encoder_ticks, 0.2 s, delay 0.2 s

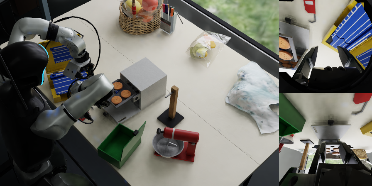R joints -123 -30 124 -38 -13 39 50, 272 -28 91, 54 0 -84, -2 100 -1, 30. L joints -118 61 -116 2 -8 -34 -59, 283 119 106, 5 -1 -100, -26 96 -2, 53. Camera -203 -794 1200, 42 49 -76, 77 -64 0
651,1704,3461,1618,1899,2497,2616,30,702,2743,732,2075,1954,1665,1375,53

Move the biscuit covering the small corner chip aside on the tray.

732,1864,3548,1593,1765,2617,2572,19,767,2506,800,2339,1704,1830,1236,54
